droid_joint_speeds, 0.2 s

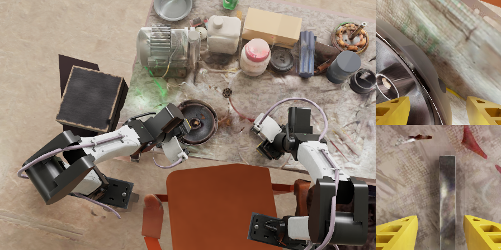R joints 10 93 39 -24 -18 -50, 265 -187 9, 15 35 -93, 89 -46 -3, 42. L joints -40 85 31 -9 4 100, 227 93 21, 32 -34 -89, -57 68 -46, 50. Camera -1 5 1114, 23 5 -97, 23 -97 0

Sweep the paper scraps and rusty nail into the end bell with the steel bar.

[-0.10, -0.39, 0.15, -0.51, -0.03, -0.11, 0.55, 0.04, -0.21, 0.03, -0.26, 0.02, 0.04, 0.47]
